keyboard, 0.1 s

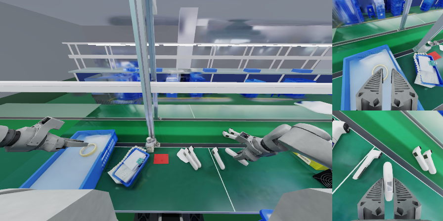R 469 579 352, 5 94 35, 81 -24 54, 33. L -475 449 347, 20 82 54, 94 1 -35, 32. Base. Camera 642, 0 54 84, 100 0 0

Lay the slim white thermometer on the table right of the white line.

R> f9 s3 x7 L> z2
